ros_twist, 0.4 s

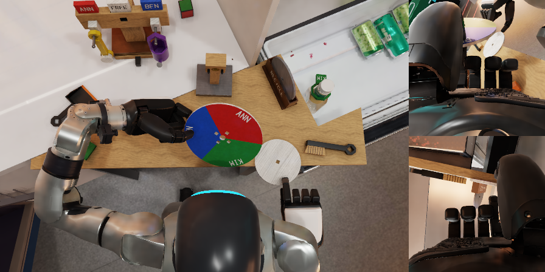R 105 -177 12, 74 45 -50, 50 14 86, 33, tips -65 75 186, -70 126 191, -56 85 122, -74 95 116, -93 101 109. L 216 49 185, -34 -93 16, -68 36 64, 4, tips -23 -83 190, -25 -110 194, -29 -83 134, -49 -87 131, -70 -93 128. Camera 81 27 878, 18 0 -98, -1 -100 0

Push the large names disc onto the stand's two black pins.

right_twist: {linear: {x: 0.000, y: 0.000, z: 0.000}, angular: {x: 0.00, y: 0.00, z: 0.00}}
right_gripper: {position: 0.031}
right_thumb: {thumb_x: 0.000, thumb_y: 0.000, thumb_z: 0.000}
right_index: {index_x: 0.000, index_y: 0.000, index_z: 0.000}
right_middle: {middle_x: 0.000, middle_y: 0.000, middle_z: 0.000}
right_ring: {ring_x: 0.000, ring_y: 0.000, ring_z: 0.000}
right_little: {little_x: 0.000, little_y: 0.000, little_z: 0.000}
left_twist: {linear: {x: 0.058, y: -0.042, z: 0.023}, angular: {x: 0.58, y: -0.37, z: -0.08}}
left_gripper: {position: 0.000}
left_thumb: {thumb_x: 0.000, thumb_y: 0.000, thumb_z: 0.000}
left_index: {index_x: 0.000, index_y: 0.000, index_z: 0.000}
left_middle: {middle_x: 0.000, middle_y: 0.000, middle_z: 0.000}
left_ring: {ring_x: 0.000, ring_y: 0.000, ring_z: 0.000}
left_little: {little_x: 0.000, little_y: 0.000, little_z: 0.000}
